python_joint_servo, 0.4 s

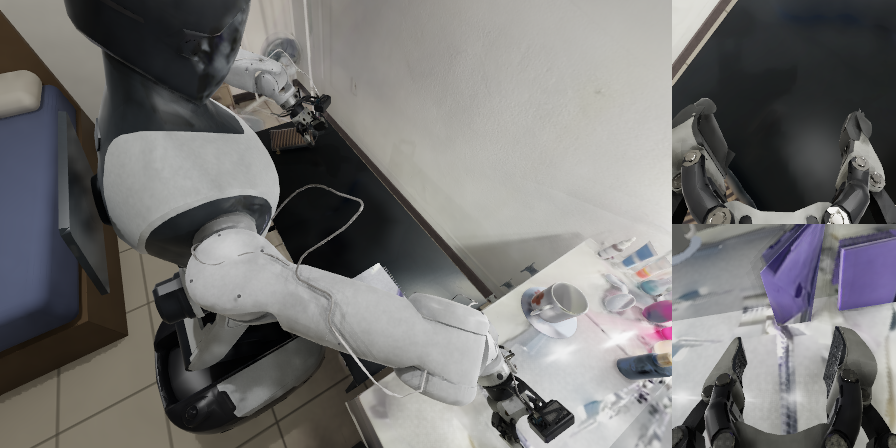R joints 16 -42 -73 -71 129 21 -70, 379 -709 76, 3 -95 -30, -99 2 -17, 71. L joints 10 -1 2 -110 18 -27 -27, 401 321 138, 42 -49 -76, -77 -64 -1, 95. Camera 39 -447 787, 29 49 -82, 87 -49 1
right.servo_j([0.280, -0.726, -1.272, -1.233, 2.259, 0.370, -1.227])
right.gripper.move(0.071)
left.servo_j([0.180, -0.013, 0.032, -1.919, 0.311, -0.479, -0.466])
left.gripper.move(0.095)

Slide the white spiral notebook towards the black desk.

right.servo_j([0.808, -0.519, -1.453, -1.757, 2.020, 0.543, -1.039])
right.gripper.move(0.079)
